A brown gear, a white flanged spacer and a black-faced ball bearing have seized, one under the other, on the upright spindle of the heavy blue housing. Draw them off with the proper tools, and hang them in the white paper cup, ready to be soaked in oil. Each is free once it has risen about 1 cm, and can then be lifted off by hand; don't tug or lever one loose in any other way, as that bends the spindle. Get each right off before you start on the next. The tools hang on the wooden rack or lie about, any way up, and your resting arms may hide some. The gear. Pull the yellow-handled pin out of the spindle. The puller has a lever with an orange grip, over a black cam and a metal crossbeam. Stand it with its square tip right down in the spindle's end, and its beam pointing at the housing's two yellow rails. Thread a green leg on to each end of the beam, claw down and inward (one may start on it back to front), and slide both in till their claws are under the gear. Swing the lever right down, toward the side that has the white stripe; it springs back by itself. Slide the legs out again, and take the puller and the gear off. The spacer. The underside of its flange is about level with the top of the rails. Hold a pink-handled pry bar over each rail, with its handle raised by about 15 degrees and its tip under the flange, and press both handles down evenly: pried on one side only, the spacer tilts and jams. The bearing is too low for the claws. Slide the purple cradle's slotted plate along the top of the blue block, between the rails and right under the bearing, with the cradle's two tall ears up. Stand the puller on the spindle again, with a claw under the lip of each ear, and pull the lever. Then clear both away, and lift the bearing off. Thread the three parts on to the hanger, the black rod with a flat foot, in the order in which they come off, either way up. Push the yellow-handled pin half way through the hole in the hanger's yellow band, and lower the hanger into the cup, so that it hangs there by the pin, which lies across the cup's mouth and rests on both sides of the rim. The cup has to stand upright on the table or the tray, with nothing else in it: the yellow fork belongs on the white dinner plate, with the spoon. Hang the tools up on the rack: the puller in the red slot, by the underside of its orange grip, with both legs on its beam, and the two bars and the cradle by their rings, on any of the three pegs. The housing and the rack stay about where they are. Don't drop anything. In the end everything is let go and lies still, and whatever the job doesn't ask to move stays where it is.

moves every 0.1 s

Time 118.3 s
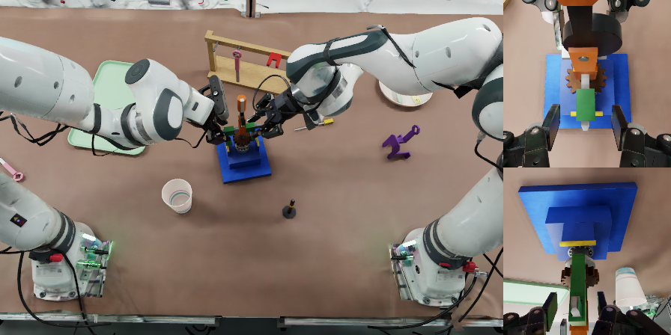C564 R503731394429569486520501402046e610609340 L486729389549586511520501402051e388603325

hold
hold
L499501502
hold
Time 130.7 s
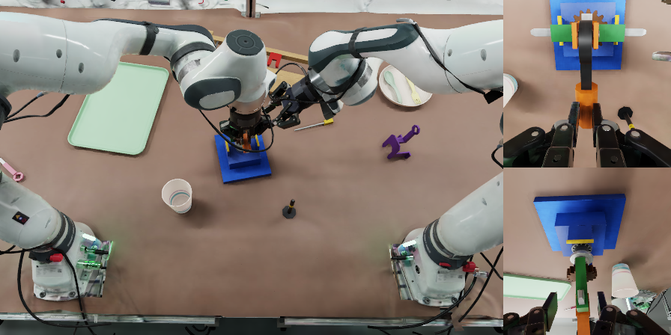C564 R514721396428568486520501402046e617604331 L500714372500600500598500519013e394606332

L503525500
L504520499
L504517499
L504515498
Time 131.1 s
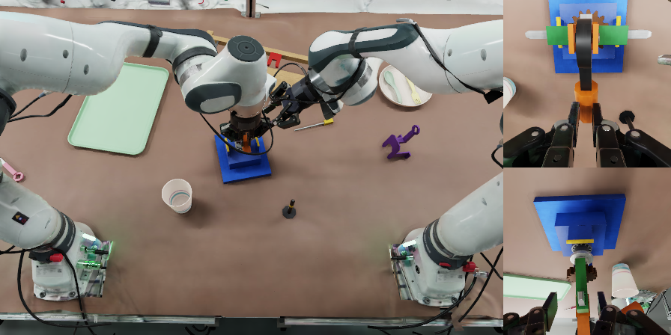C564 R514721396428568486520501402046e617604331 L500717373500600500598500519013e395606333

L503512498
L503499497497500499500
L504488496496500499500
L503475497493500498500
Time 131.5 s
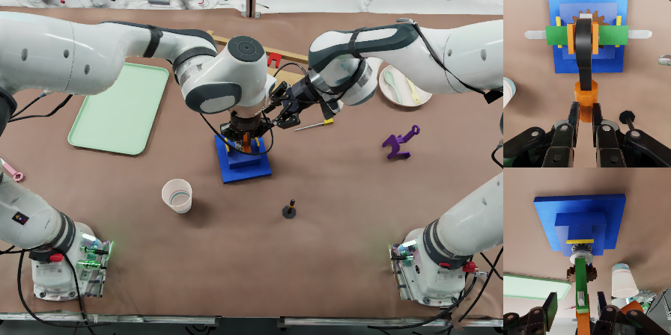C564 R514721396428568486520501402046e617604331 L500717372500600500598500519013e395606334

L502463499491500498500
L501455507490501497500
L499451515491501497500
L498454522491501496500
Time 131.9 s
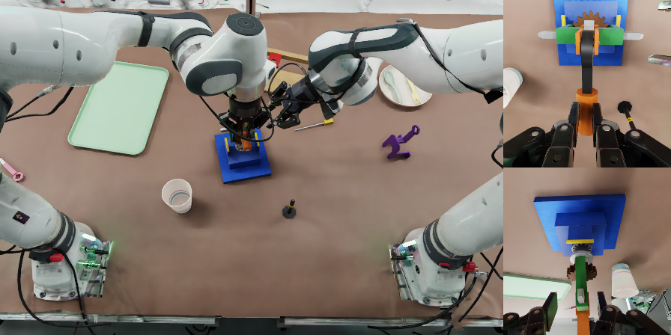C564 R514721396428568486520501402046e617604331 L500709374500600493598502520013e394606333

L497458525490501496500
L498465529490502496500
L498471532490502495500
L501473529490502495500
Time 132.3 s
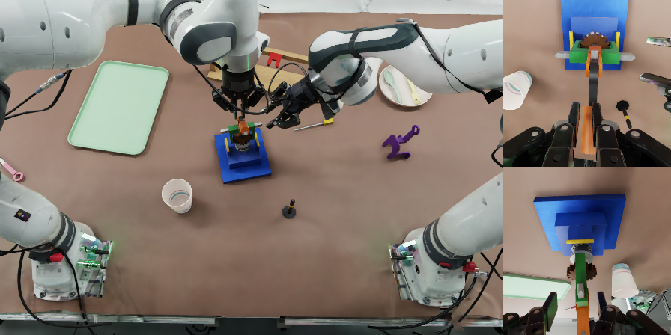C564 R514721396428568486520501402046e617604331 L496699383501599488598502521013e392606335

L505474526490502495500
L509470518491502496500
L512465511493502496500
L513464505494503496500
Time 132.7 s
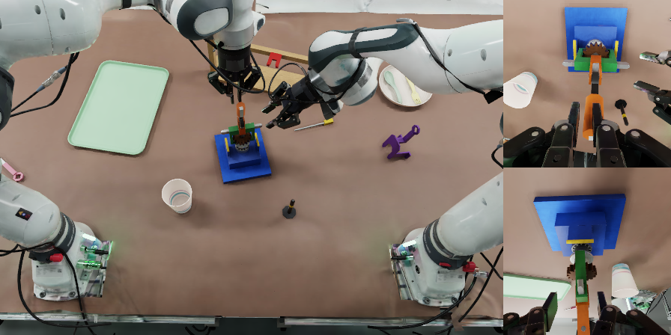C564 R514721396428568486520501402046e617604331 L494692391501599484598502522013e392607338

L513464503495503496500
L512473500495503496500
L511483499495503496500
L511490498495503496500
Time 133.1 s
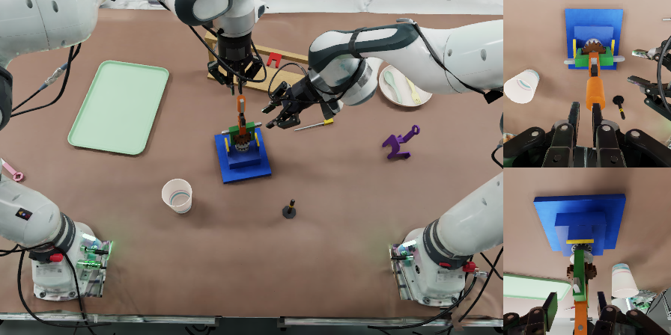C564 R514721396428568486520501402046e617604331 L494685392501599484598502521013e393607338

L511494497495503496500
L511494497495503496500
L511494498495502496500
L511494498495502496500
L511494498495502496500
L511493498495502496500
L511493498495502496500
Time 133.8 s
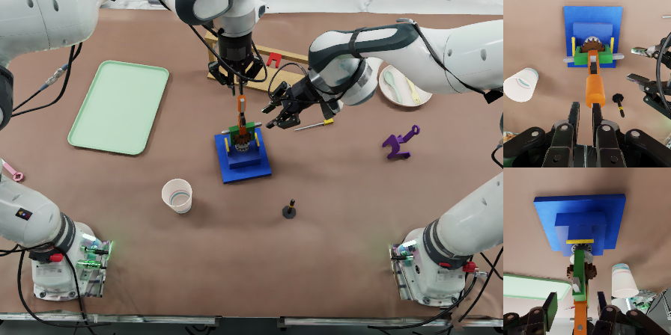C564 R514721396428568486520501402046e617604331 L495685392502598482598502521013e393607339

L509494499496502497500
L507495499497502497500
L507496499497502497500
L506495499497502498500
L506495499497502498500
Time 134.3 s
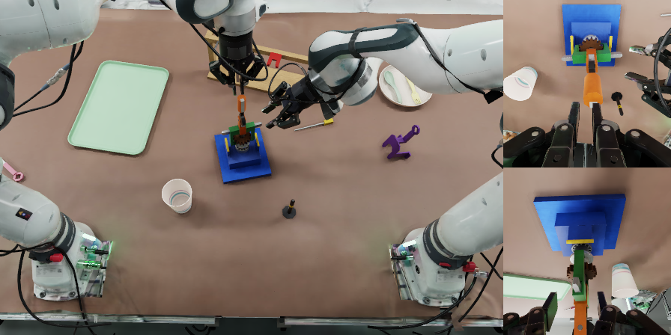C564 R514721396428568486520501402046e617604331 L496685392503598481598501521013e393607339

L506496499498502498500
L506496499498502497500
L506496499498502497500
L506496499498502497500
L506496499498502498500
L506496499498502498500
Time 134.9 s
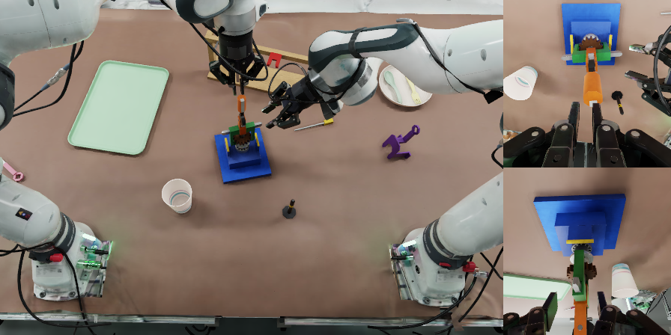C564 R514721396428568486520501402046e617604331 L496685391503598481598501520013e393608339

L506496500498501498500
L506497500498501498500
L505497500
L505498500
L505497500
L505497500
L505497500
L505498500
L505498500
L504498500
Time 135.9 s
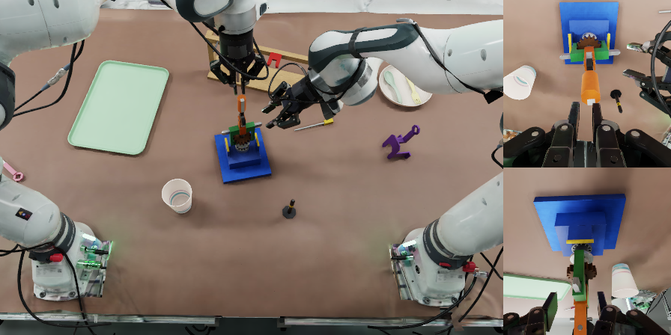C564 R514721396428568486520501402046e617604331 L496684391504598480598500520013e393608340

L503498500
L503498500
L503498500
L503498500
L503498499
L503499499
L502499499
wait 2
R491505500500497498505 L502486500503508498538
R483509499500495497505 L502472500506516495538
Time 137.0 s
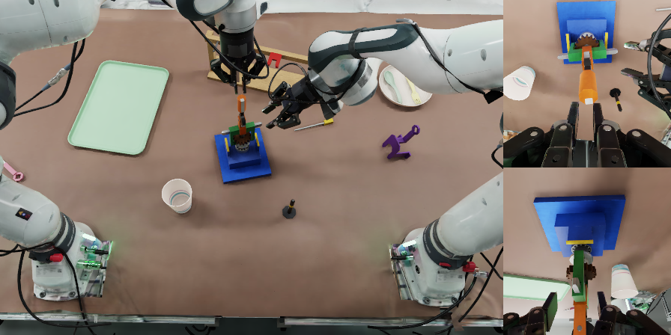C564 R514721395429569486520501402046e617604331 L497684392504598480598499518015e393608340

R476515498500495498505 L494458498512527492536
R470521498500497499500 L484448494517534490524
R470525500 L465463487522539489512
R471528502 L448483483524541487500
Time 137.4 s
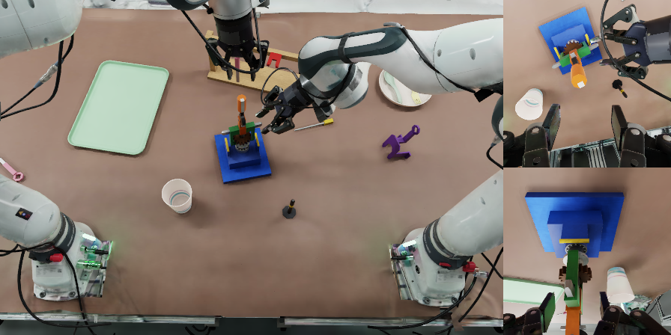C564 R509725393431571483524500403051e614606334 L497670391512599489597486478051e389605331

R476521504 L449524487526541487500
R481514506 L453556492527540487500
R486507507 L464579496527540487500
R489504507 L474588497526540488500
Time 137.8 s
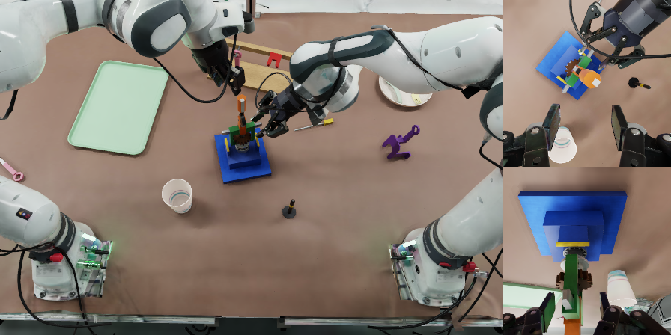C564 R506728392432571482525499403051e612608337 L490679389525597502577481439051e380601313

R490502507 L480588497525540488500
R491503506 L484581497524539488500
R491503506 L485556498519528491500
R491503506 L487550499517524493500
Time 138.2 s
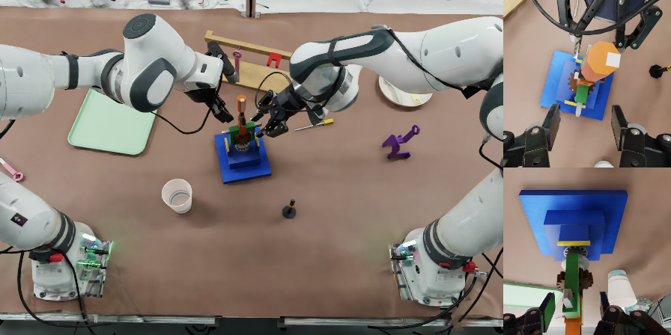C564 R506728392432571482525499403051e612608337 L487705388541591509541490409051e378601312

R491503506 L492548501515523493500
R491503506 L497548502512517495500
R491503506 L497550503509510498500
R492504505 L502545505506504500500
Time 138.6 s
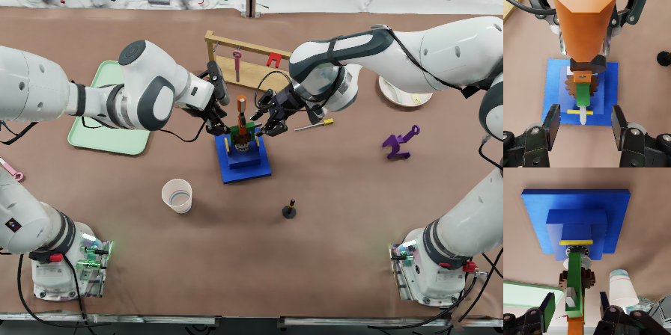C564 R505728393432571483524500403051e612608338 L486718387548587509524496403051e381601318

R493504503 L507539506504501500500
R495504502 L509531507503500500500
R497502501 L512526509503499500500
R498500501 L509517509503499500500
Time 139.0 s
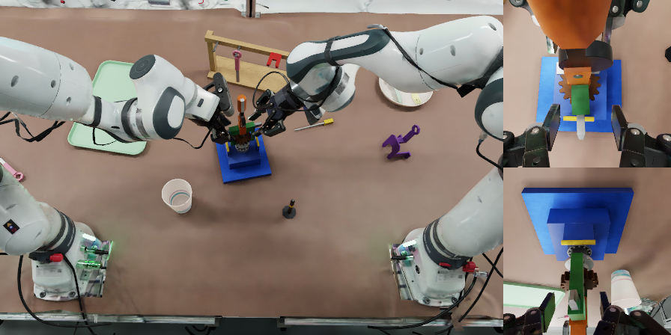C564 R504729394432571483524499403051e611609339 L489728388548587508523496403051e387603325

L505510508503499500500
L501504507503499500500
L498500505504499500500
L497498505504499499500
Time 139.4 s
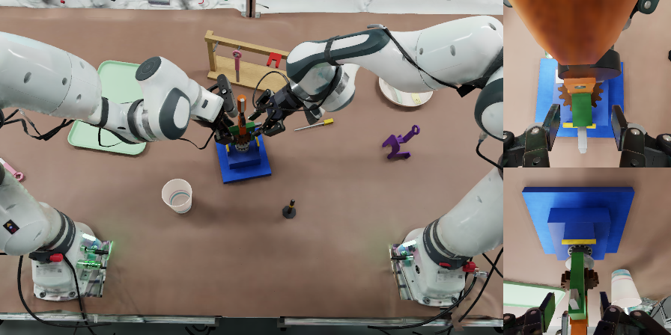C564 R504729394431571483524500403051e611609339 L491730388548587508523496403051e390604327

L496499504504499500500
L496499504503499500500
L496499503503499500500
L496499503503499500500
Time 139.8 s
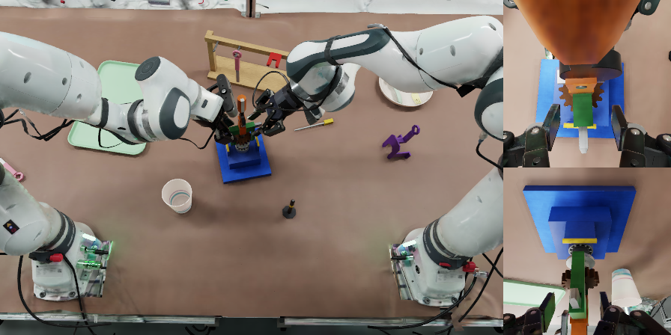C564 R504729394431570483524501403051e611609339 L491730389549587508523496403051e390604327

L496499503503499500500
L496499503503499500500
L496499503503499500500
L496500503503499500500
L496500501
L496501500
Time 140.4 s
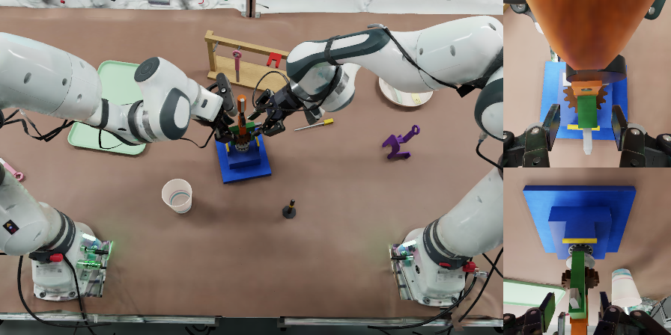C564 R504729394431570483524501403051e611609339 L491729390549587510524498403051e390604327

L496502499
L495502499
L495502499
L495502499
L495502499
L495502499
L496502499
L497501498
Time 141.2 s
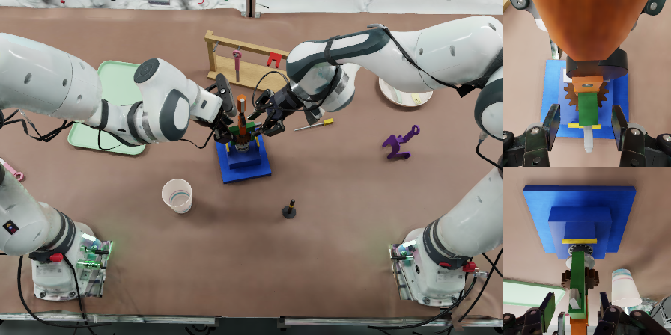C564 R504729394431570483524500403051e611609339 L490730390549587511524499403051e390604327

L498500499
hold
hold
hold
R500500500500500500460 L499499500500500500460
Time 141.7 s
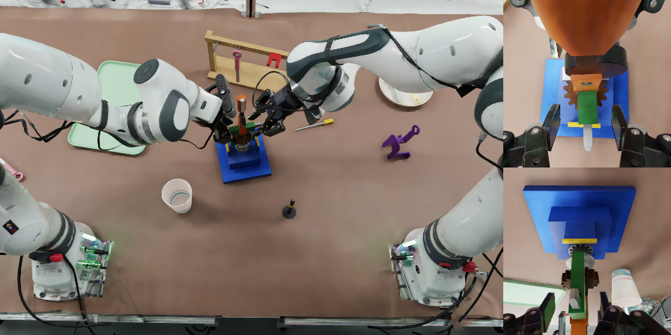C564 R504729394431570483524500403051e611609339 L490730389548587511524499403050e390604327

R500500500500500500460 L499499500500500500460
R500500500500500500460 L499499499500500500460
R500500500500500500466 L499499499500500500466
R500500500500500500482 L499499499500500500481
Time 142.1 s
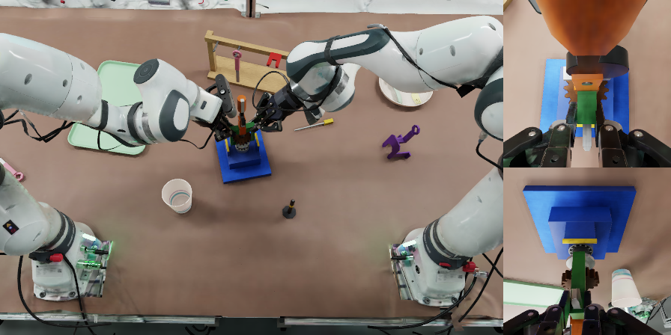C564 R504729394431570483524501403017e611609339 L490730390548587511524499403017e390604327

R500500500500500500483 L499499499500500500483
R500500500500500500483 L500499499500500500483
R500500500500500500483 L500499499500500500483
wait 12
R503500500 L497499499
R506500501 L494499498
R508500502 L492499498
R511500502 L489498497
R513500502 L488498497
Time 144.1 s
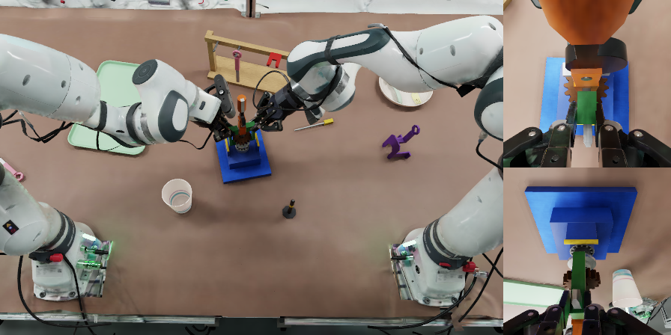C564 R504729395431570484524501403017e611609339 L489730389548587512525499403017e389603327

R514499501 L488498497
R514499501 L490498497
R514499500 L492498498
R514499500 L495499499
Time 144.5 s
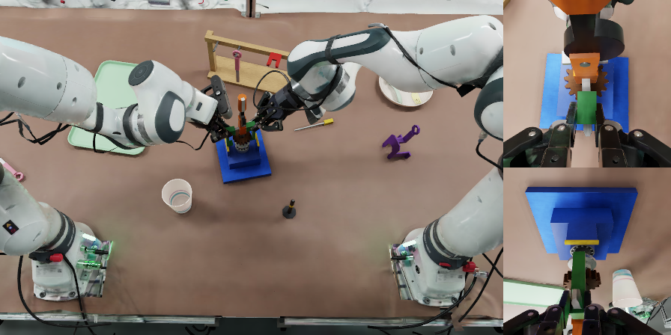C564 R504729395431570484524501403017e611609339 L487730389548587512525499403017e388603326

R514499500 L496499499
R514499500 L497499500
R514499500 L497499500
R513499500 L497499500
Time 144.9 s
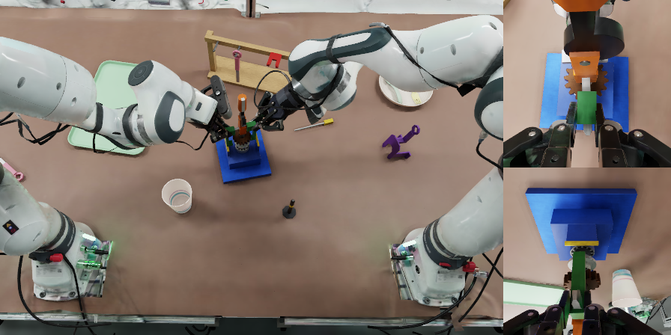C564 R505729395431570483524501403017e611609339 L487730389548587512525499403017e388603325

R511499500 L497499500
R508499498 L497499500
R504499497 L497499500
R502499497 L497499499
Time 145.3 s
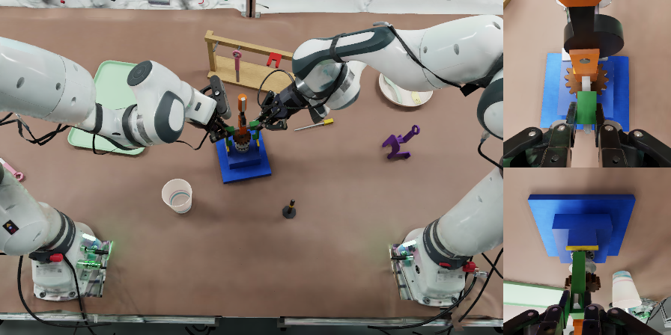C564 R507729396431570483524500403017e612608339 L487730389548587512525500403017e388603325

R502499497 L498499500
R501499497
R501499497
R501499497
R501499497
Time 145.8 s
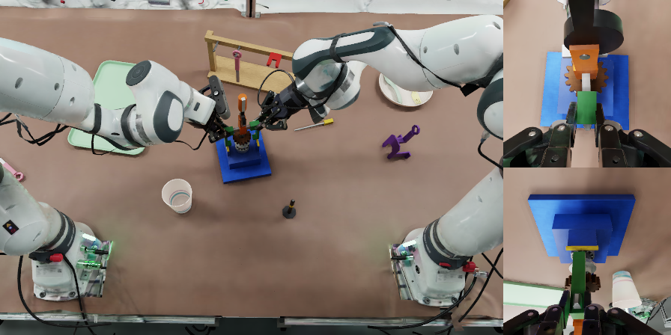C564 R507729396431570483524500403017e612608339 L486729388548587512525499403017e388603325

R501499497500499500524 L501499500500501500524
R501499497500499500524 L501499500500501500524
R501499497500499500524 L501499500500500500524
R500498497500499500516 L501499501500500500515
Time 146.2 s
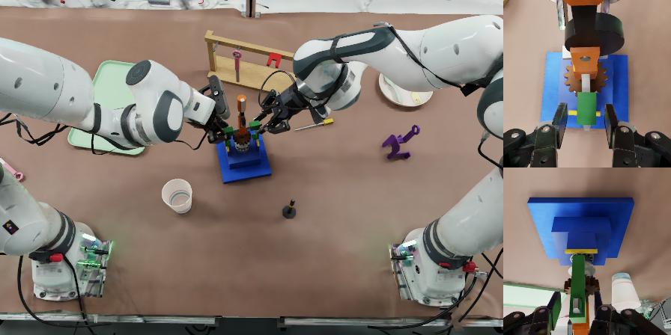C564 R508730395431570483524500403039e612608339 L486729388548587511524499403039e388603325

R498496497
R497495498
R497495498
R497495498
R497495498
R497495498
R497495497
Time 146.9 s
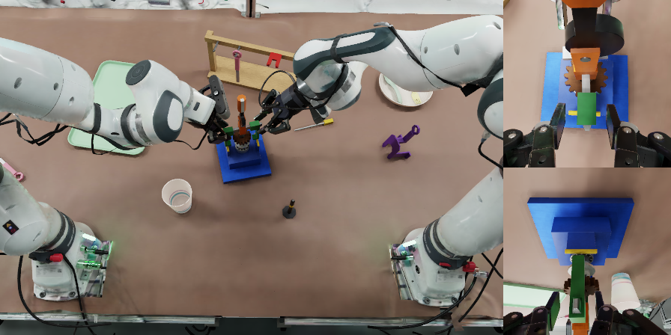C564 R508730395431570483524501403041e612608339 L486729388548587512524499403041e388603325

R497496498
R498498498
R498499498
R498500498
R498500498
R506492500 L496490498
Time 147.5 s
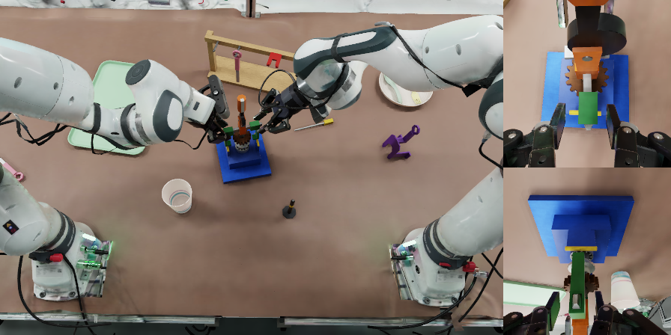C564 R508729395431570483524501403041e612608338 L486729389548587512524499403041e388603325

R514484502 L490480497
R520479504 L487468496500497500500
R525477505 L483461495500494500500
R520483503 L486451494500486500500
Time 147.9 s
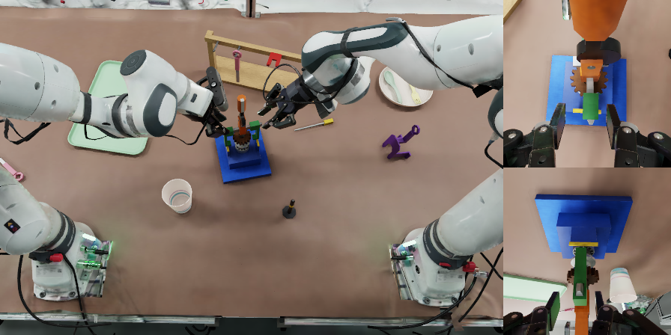C564 R512723397430569483525502403041e615606335 L485721389548587512527499404041e382601319

R514491500498501498500 L489459494500485500500
R507498498498501497500 L495452494500479501500
R504502498498501497500 L496466495500483501500
R503503499498501497500 L499455498500477501500
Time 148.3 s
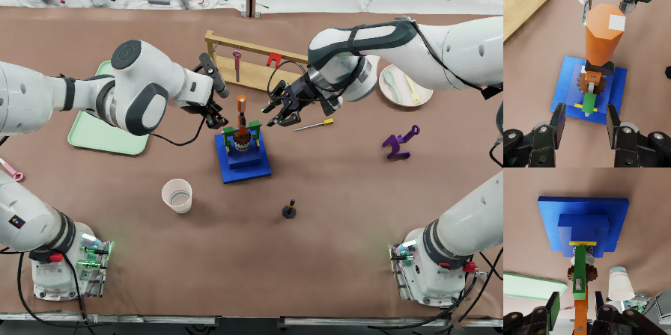C564 R514721397430569483525502403041e617605332 L484707388544587520544499410041e376601307

R502502499498501497500 L499464499500482500500
R502502499498501498500 L503448501501475500500
R501502500498501498500 L510437502501469500515
R501502500498501498500 L518425504501462501515
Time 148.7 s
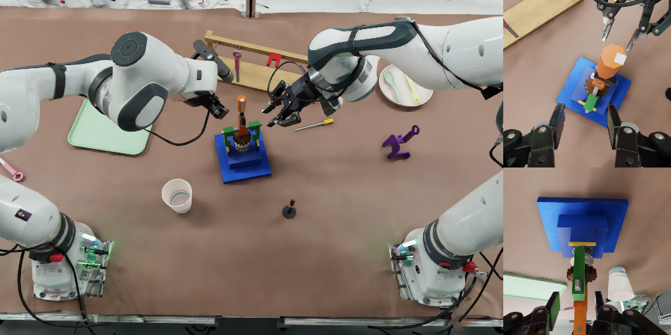C564 R514721396430569483526502403041e617605332 L484694388536588531566500425048e375603296

R501502500498501498500 L533443505501464500514
R501502500498501498500 L546465507501467500500
R501502500498501498500 L542498508500478498500
R501502500498501498500 L533519509498488497500
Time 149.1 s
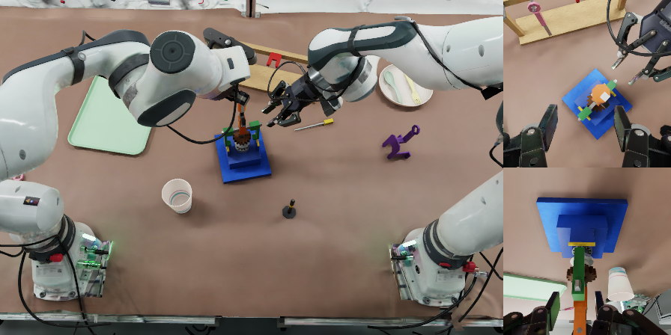C564 R514721396430569483525502403041e617605332 L491685389520587545587505451056e385606289

L525527511497497496500
L523527513496500495500
L526524513496502494500
L527523511497502493500
